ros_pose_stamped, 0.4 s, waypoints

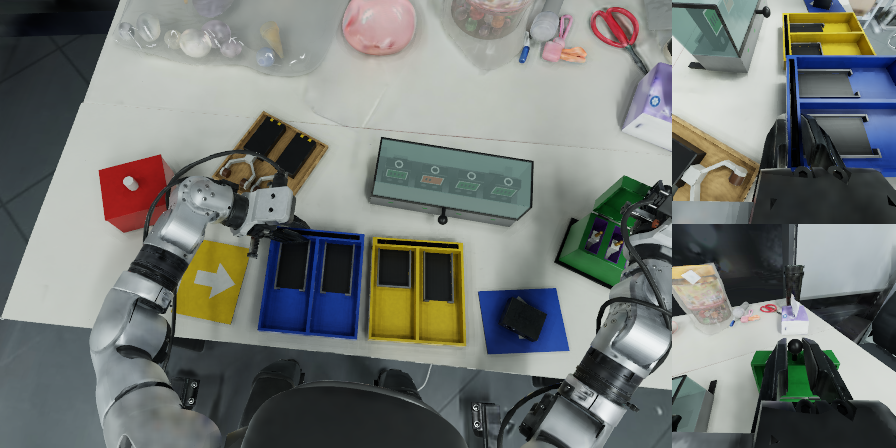R 404 -385 152, 93 -33 -14, -34 -94 -1, 16. L 307 101 44, 5 -79 -62, -100 -6 -1, 14. Camera 94 17 692, 34 5 -94, 15 -99 0
right_pose: {position: {x: 0.4043, y: -0.3847, z: 0.1524}, orientation: {x: 0.744, y: -0.134, z: 0.645, w: 0.108}}
right_gripper: {position: 0.0158}
left_pose: {position: {x: 0.3065, y: 0.1011, z: 0.0437}, orientation: {x: 0.653, y: -0.617, z: 0.322, w: 0.297}}
left_gripper: {position: 0.0140}

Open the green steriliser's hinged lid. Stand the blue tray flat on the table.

right_pose: {position: {x: 0.4053, y: -0.3860, z: 0.1529}, orientation: {x: 0.747, y: -0.133, z: 0.642, w: 0.111}}
right_gripper: {position: 0.0106}
left_pose: {position: {x: 0.3079, y: 0.1054, z: 0.0289}, orientation: {x: 0.655, y: -0.611, z: 0.328, w: 0.300}}
left_gripper: {position: 0.0000}
